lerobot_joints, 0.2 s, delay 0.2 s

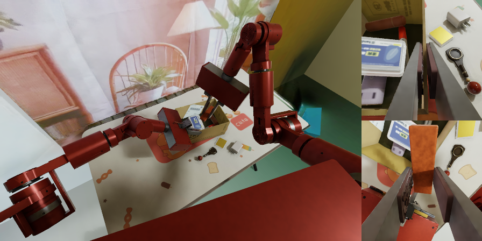R joints 152 -93 -86 -78 11 136 65, 489 -238 198, 6 22 -97, -82 -54 -18, 22. L joints -134 -115 165 -43 -64 33 39, 483 -205 93, 7 -79 -61, -100 -5 -6, 4. Torso joints 512. Base. Head -17 52. Camera 111 -17 692, 59 -18 -79, -29 -96 0
{"right_j1.pos": 152.2, "right_j2.pos": -92.9, "right_j3.pos": -85.5, "right_j4.pos": -78.4, "right_j5.pos": 10.9, "right_j6.pos": 136.2, "right_j7.pos": 64.6, "right_grip.pos": 24, "left_j1.pos": -133.6, "left_j2.pos": -114.6, "left_j3.pos": 165.0, "left_j4.pos": -43.3, "left_j5.pos": -63.9, "left_j6.pos": 32.7, "left_j7.pos": 39.1, "left_grip.pos": 4, "t1.pos": 512.1, "forward.pos": 0.0, "left.pos": 0.0, "turn_left.pos": 0.0, "pan.pos": -17.2, "tilt.pos": 51.5}

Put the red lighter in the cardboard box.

{"right_j1.pos": 161.8, "right_j2.pos": -89.3, "right_j3.pos": -88.7, "right_j4.pos": -65.4, "right_j5.pos": 13.4, "right_j6.pos": 133.2, "right_j7.pos": 52.1, "right_grip.pos": 12, "left_j1.pos": -133.8, "left_j2.pos": -114.4, "left_j3.pos": 165.0, "left_j4.pos": -43.2, "left_j5.pos": -63.7, "left_j6.pos": 32.5, "left_j7.pos": 38.9, "left_grip.pos": 0, "t1.pos": 512.1, "forward.pos": 0.0, "left.pos": 0.0, "turn_left.pos": 0.0, "pan.pos": -17.1, "tilt.pos": 51.5}
